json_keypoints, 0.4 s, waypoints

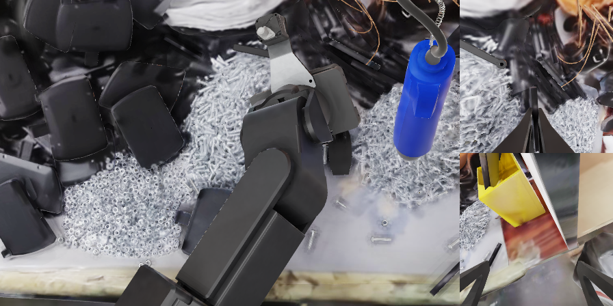R 441 -238 65, 77 0 -63, -33 -86 -39, 99. L 679 29 59, 53 -22 -82, 18 -92 36, 7. Camera 306 11 1139, 27 11 -96, 3 -99 -10
{"right": {"points": [348.1, -237.0, 141.0, 460.4, -186.2, 88.4, 421.6, -288.9, 41.7]}, "left": {"points": [615.4, 54.6, 157.3, 681.9, 16.3, 64.1, 677.0, 40.9, 54.4]}}

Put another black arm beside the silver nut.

{"right": {"points": [347.2, -237.5, 139.0, 459.6, -186.8, 86.4, 420.7, -289.4, 39.8]}, "left": {"points": [557.6, 94.1, 164.4, 610.5, 39.6, 70.9, 616.4, 58.0, 65.7]}}
